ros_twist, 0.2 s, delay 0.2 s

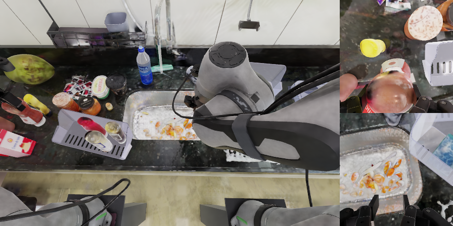R 390 -113 310, 21 -3 -98, -17 -99 -1, 44. L 374 607 348, -4 2 -100, -31 -95 0, 69. Camera 74 -3 863, 47 2 -88, 2 -100 -1

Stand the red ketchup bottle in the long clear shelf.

right_twist: {linear: {x: 0.000, y: 0.000, z: 0.000}, angular: {x: 0.00, y: 0.00, z: 0.00}}
right_gripper: {position: 0.044}
left_twist: {linear: {x: -0.046, y: -0.123, z: 0.036}, angular: {x: 0.02, y: -0.01, z: 0.01}}
left_gripper: {position: 0.029}
